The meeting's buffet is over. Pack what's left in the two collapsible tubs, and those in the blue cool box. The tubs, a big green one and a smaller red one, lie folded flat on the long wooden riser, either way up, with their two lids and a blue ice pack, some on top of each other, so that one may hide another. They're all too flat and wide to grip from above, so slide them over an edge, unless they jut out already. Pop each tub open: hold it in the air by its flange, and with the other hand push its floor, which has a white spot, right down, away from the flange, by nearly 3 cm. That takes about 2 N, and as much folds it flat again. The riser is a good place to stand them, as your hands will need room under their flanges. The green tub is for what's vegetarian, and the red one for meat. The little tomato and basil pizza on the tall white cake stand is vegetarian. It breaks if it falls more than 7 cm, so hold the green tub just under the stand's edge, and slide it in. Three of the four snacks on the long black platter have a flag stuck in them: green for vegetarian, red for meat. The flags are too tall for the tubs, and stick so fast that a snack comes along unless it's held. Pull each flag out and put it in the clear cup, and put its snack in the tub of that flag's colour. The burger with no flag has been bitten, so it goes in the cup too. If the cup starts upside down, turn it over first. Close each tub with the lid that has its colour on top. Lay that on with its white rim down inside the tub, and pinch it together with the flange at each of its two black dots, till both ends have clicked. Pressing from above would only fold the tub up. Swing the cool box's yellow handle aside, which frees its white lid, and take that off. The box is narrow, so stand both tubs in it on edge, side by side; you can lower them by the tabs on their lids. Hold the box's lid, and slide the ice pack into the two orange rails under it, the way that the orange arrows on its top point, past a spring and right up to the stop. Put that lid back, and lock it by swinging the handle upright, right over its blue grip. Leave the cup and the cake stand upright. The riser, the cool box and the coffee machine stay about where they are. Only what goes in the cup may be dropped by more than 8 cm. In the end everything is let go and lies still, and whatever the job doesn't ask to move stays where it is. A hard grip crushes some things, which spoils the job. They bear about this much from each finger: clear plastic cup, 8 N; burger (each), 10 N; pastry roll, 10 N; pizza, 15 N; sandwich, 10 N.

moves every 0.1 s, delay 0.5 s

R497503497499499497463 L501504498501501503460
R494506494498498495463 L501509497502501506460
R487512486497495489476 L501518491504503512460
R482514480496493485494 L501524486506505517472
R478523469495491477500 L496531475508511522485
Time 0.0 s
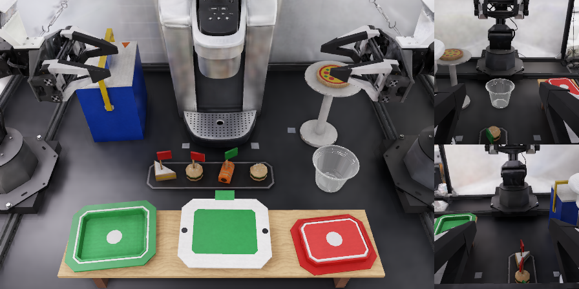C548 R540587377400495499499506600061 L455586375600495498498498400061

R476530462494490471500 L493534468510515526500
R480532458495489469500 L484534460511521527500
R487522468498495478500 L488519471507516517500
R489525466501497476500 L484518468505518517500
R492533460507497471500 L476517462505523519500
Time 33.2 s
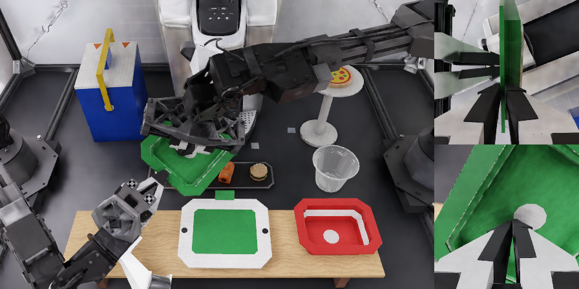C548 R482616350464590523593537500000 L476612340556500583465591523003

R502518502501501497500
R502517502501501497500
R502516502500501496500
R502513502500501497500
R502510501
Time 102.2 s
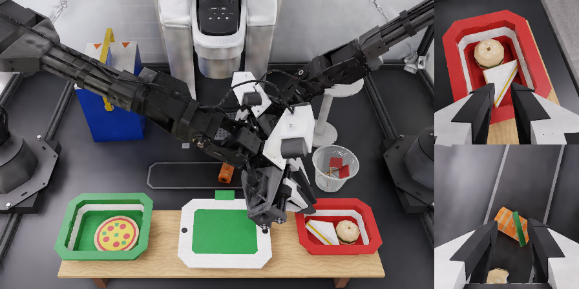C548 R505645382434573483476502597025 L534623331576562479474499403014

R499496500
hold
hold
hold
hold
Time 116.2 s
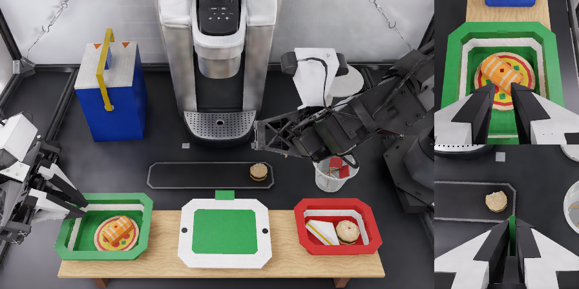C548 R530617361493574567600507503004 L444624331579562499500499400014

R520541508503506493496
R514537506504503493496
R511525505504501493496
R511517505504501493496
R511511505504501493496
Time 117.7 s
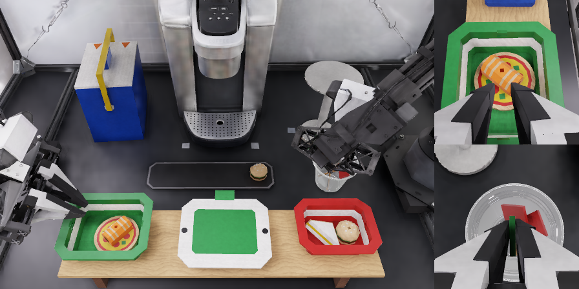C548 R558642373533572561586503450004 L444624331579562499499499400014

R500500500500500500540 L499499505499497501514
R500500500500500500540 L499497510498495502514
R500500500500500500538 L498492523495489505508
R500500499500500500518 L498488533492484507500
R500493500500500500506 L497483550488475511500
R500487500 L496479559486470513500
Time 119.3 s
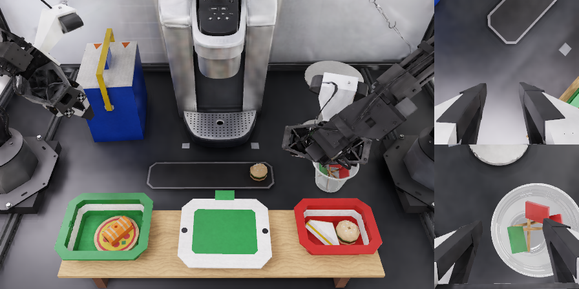C548 R550640375521576562596497471051 L437611375541589520573481434027

R470522501494487504500 L499500542489479508500
R478515500496491504500 L500504531492484506500
R484505498497495503500 L501511517495491503500
R489499498498497503500 L502516509498495501500
R492496499499499502500 L502511503
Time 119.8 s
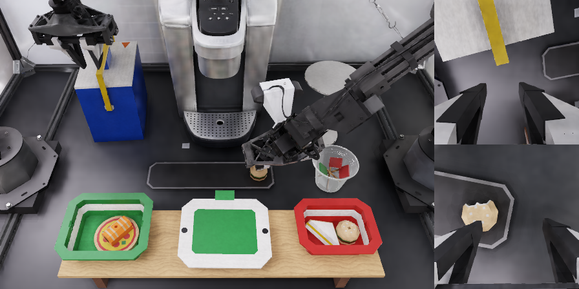C548 R527650378493587549598497519051 L432608405509599507599492489027

R492495499 L501508501
R493495500 L500505500
R492495499499499503500 L499504500
R494496499 L499504500
R496497499 L499504500
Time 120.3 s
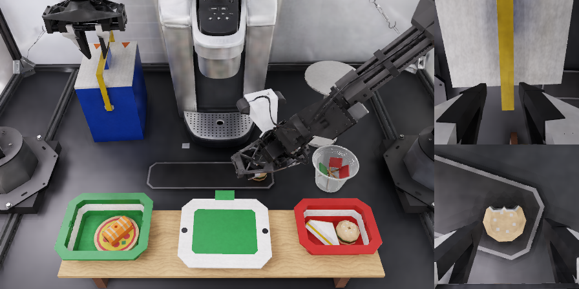C548 R523657378488589544596499529051 L432611415501600499600499506027

R497497500 L499503500
R498497500
R499498501
R499498500
hold
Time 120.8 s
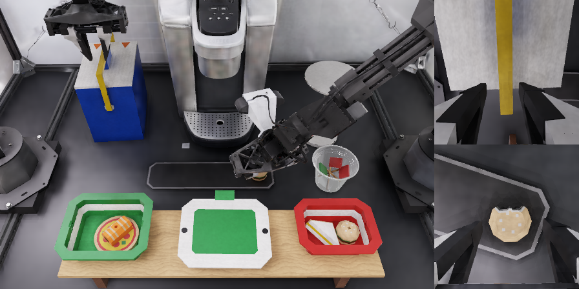C548 R521656378487589544596500529051 L432612415501600499600499506027

hold
hold
hold
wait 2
R500506500500502500500 L501503501
R500512500500505500500 L503506502
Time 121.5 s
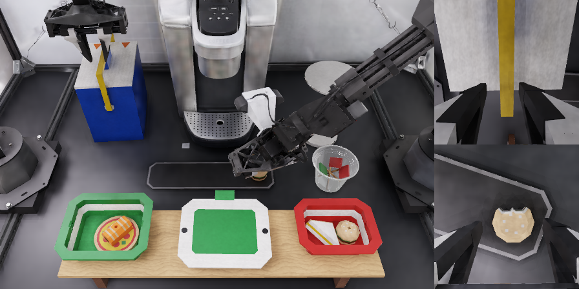C548 R521656378486589543595501530051 L432613415501600499600499507027

R501518501500506499500 L503508502
R502523502501505499500 L503509502501500501500
R501521502500503499500 L502506501
R501518502 L501502500
R503514502
R502509501
R503507500
R503507500
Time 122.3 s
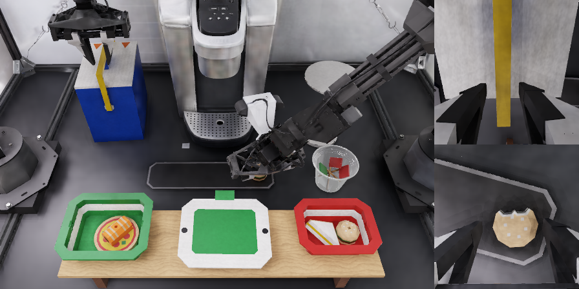C548 R520660378487589544597502525051 L433616416501600499600499508027

R503507500
R503506500
R503505500
R502503500
hold
hold
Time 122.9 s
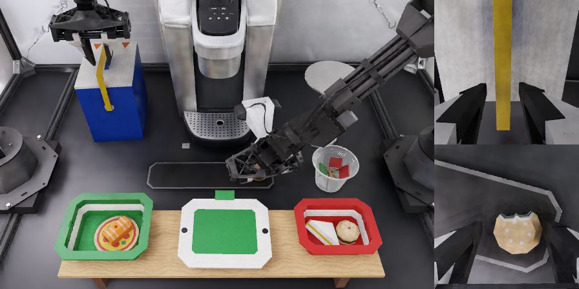C548 R520662378487589544597503524051 L433616416500600499600500508027

hold
R501500500501500499483 L500500500500500499480
R501500500501500499483 L501500500501500499480
R500500499500500500490 L500500500500500500489
hold
hold
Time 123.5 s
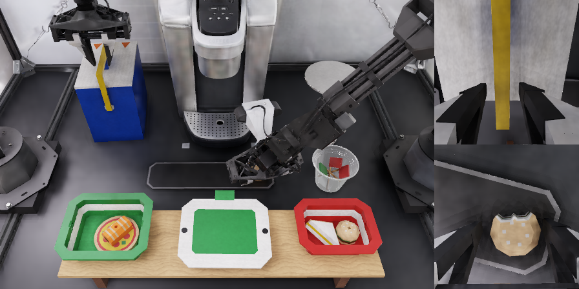C548 R520663379488589544597502524051 L433616416500600499600500508027

hold
R499500499500500500506
hold
L497500500500500496490
L495501500501500493490
R500491500 L488502499501500484490
R500482500 L483503498501500478490
R499474500 L478505498502500471490
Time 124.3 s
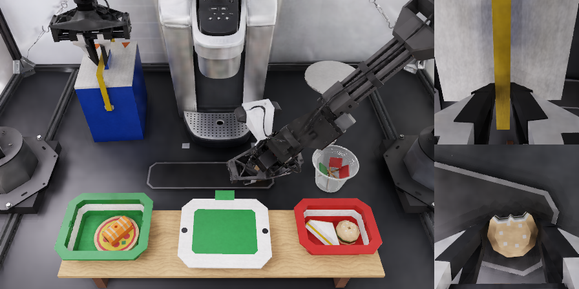C548 R520664379489589544597501523038 L433616416500600499600500508012

R497469500 L477508498501500468490
R497477500 L477511498501499466490
R497486499 L478513498501498466490
R498492499 L481515498501498466490
R497493499 L482517498501498465490
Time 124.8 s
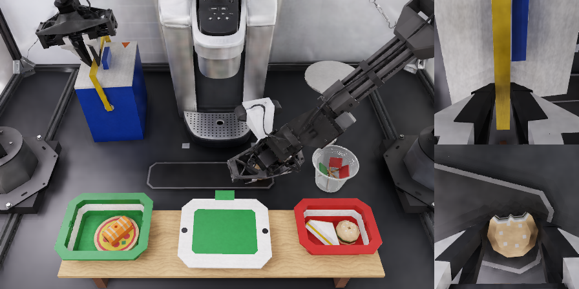C548 R521662379490589545597499523038 L429617416521598501598479507012

R497493499 L485518498500499467490
R497493500 L488517498500499469490
R498495500 L493512499499499477490
R499497499 L496509499499499483490
L499504499499499490490
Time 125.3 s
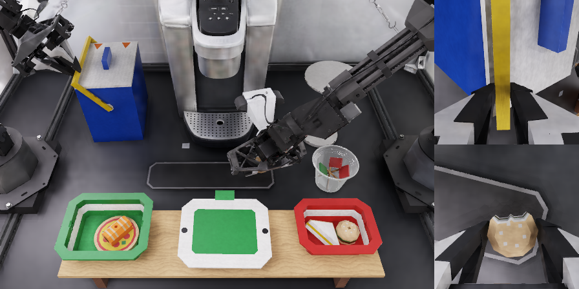C548 R521657379490589545597499522038 L419621415562579504579438505012

L501501499499499494490
L502500500498499496490
L502500499499499497490
L502499499499500497490
L502499500499499497490
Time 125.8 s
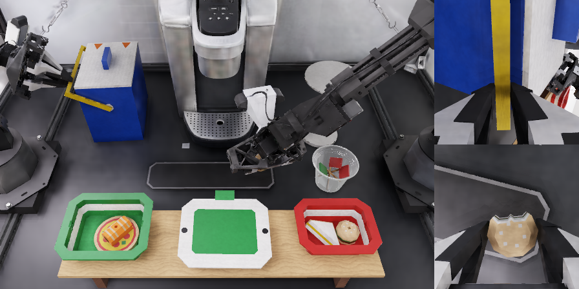C548 R521655379489589545597501523038 L414628415587549507549413503012

L502499499
L502499500
L501499500
hold
hold
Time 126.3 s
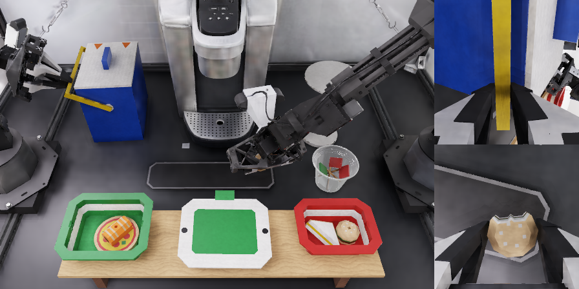C548 R520655379489589545597501523038 L414628415588548507548412503012

hold
hold
R504496499500502500500 L501499500500500500521
R509492498500504500500 L501499500500500500521
R520481495500509501500 L500500500500500500517
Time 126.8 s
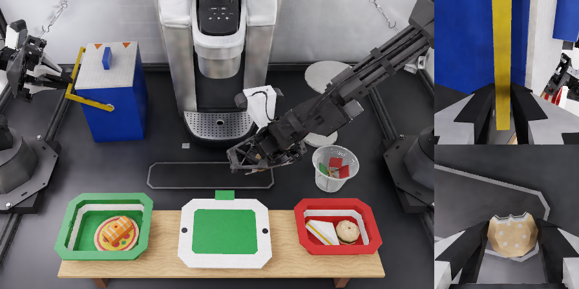C548 R520655379489589545597501523038 L414628414588546507546411504012

R531475493500514500500 L499502500
R547470489500519500500 L492498499
R559470487499523499500 L486494499
R565482487500524498500 L488487503500500507500
R567495489500524497500 L493482508501500513500
R558505493501520497500 L506474513502501523500
R548508496501515497500 L515469517501502530500
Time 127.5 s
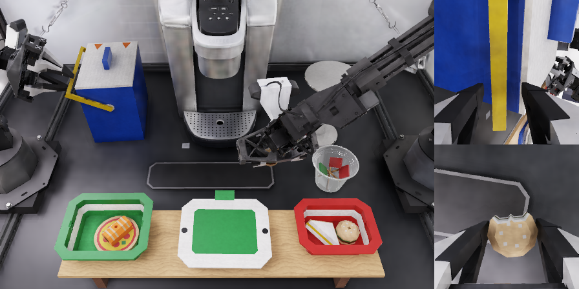C548 R527647377493589545599503511038 L414628414589545507544411505032

R530514499502509496500 L524468520503503537500
R517518500501504497500 L528469523504503540500
R509515501501502497500 L532478526505503541500
R506511502501501497500 L534486528505503540500
R505508502502501496500 L531494527505503536500
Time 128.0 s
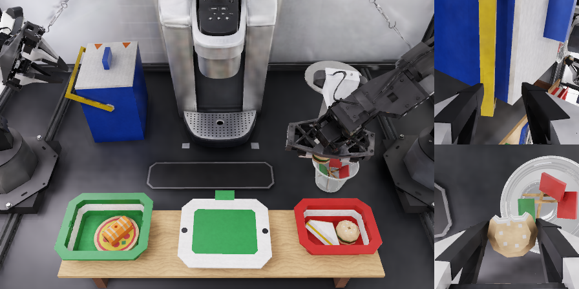C548 R549641371506590544598504479038 L412623415583556505555417510032

R506507501501501496500 L528496525504502532500
R505507501501501497500 L520496520504501523500
R505506502501501497500 L514495517504501515500
R504505501 L507494513505500507500
R503503501 L504493511505499502500
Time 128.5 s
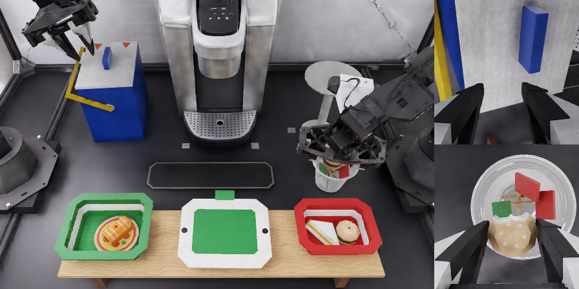C548 R555644370509590543596504472038 L425615421531595497595469510032

L502492508504499500500
L502492508504499499500
L502492507504500499500
L502493508505500499500
L501494506504500499500
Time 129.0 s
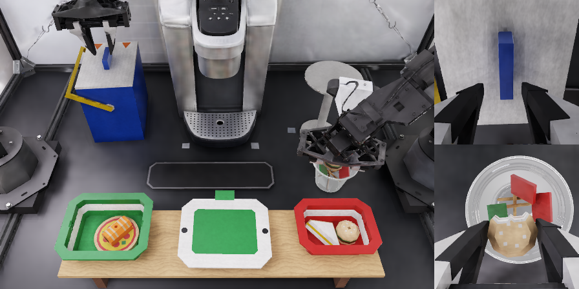C548 R556645370512589544596502472038 L432616426502600496600498507032

L501496503
L501496501
L500497500
L500498501
hold
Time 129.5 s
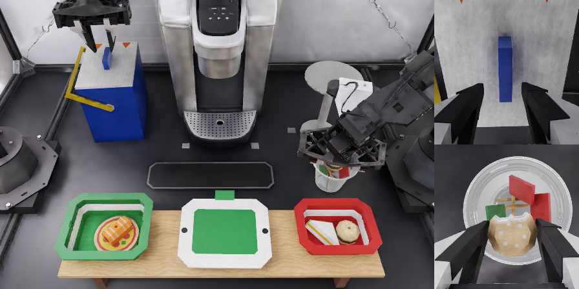C548 R557646371512589544596501471038 L432615427502600498600499507032

hold
hold
R500500500500500500514 L500505500
R500500500500499500509 L500511500
R500500500500500500505 L500519500
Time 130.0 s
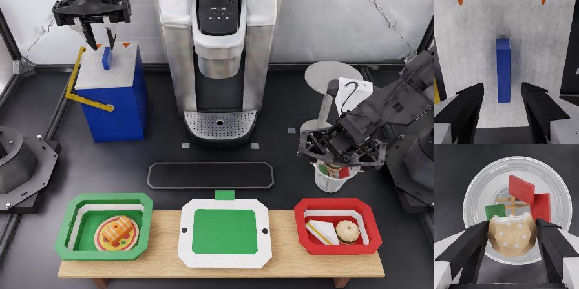C548 R557646371512589544596501471038 L432614428502600500600498507032

L498525498
R500494500 L498525498
R499489500 L498523497498500503500
R498484500 L497517497498500503500
R497481499 L497512497498500502500
R496486498 L497509497498500502500
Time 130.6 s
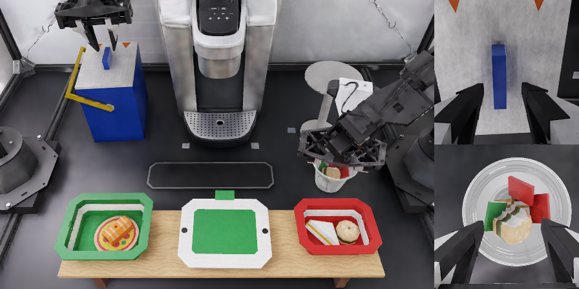C548 R557646371512589544596501471048 L433616429504600502600495507032

R495491498 L497509497498500502500
R495495497 L497509497497500502500
R495495497 L497508496497500502500
R495496498 L498506497
R495496498 L498504498
